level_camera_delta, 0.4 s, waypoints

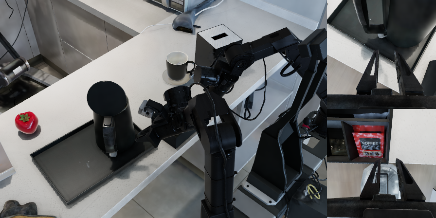R 140 875 893, -31 91 27, 68 1 73, 26. L -71 850 727, -78 59 18, 31 11 94, 27. Camera 972, 0 71 70, 100 0 0

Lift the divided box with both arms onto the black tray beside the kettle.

R500497501500500501501 L560520512509535496499
